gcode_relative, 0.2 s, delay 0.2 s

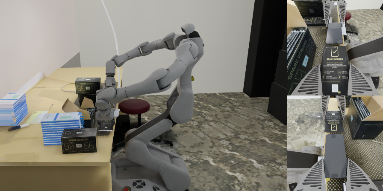R 255 -65 46, 4 59 -80, 100 -7 0, 69. L 263 160 44, -1 -65 -76, -100 3 -1, 84. Base. Camera 148 1792 823, -7 -94 -34, -100 8 0

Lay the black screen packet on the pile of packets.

T1 G91 G1 X0.9 Y-0.4 Z0.4 A0.0 B0.0 C0.0 S64.3
T2 G91 G1 X-0.2 Y1.2 Z-0.6 A0.2 B0.0 C0.0 S79.2
